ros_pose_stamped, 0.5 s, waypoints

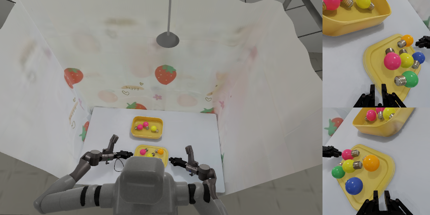R 263 -156 29, 46 75 -47, 49 -66 -58, 12. L 304 127 30, 23 -82 -53, -61 -54 58, 13. Camera -87 -48 1322, 51 -3 -86, -2 -100 2
right_pose: {position: {x: 0.2625, y: -0.1558, z: 0.0291}, orientation: {x: -0.848, y: -0.134, z: -0.330, w: 0.393}}
right_gripper: {position: 0.0124}
left_pose: {position: {x: 0.3037, y: 0.1275, z: 0.0297}, orientation: {x: 0.841, y: -0.238, z: 0.253, w: 0.415}}
left_gripper: {position: 0.0126}

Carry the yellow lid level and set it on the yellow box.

right_pose: {position: {x: 0.2651, y: -0.1491, z: 0.0192}, orientation: {x: -0.848, y: -0.134, z: -0.332, w: 0.391}}
right_gripper: {position: 0.0118}
left_pose: {position: {x: 0.3058, y: 0.1210, z: 0.0200}, orientation: {x: 0.842, y: -0.238, z: 0.253, w: 0.414}}
left_gripper: {position: 0.0117}
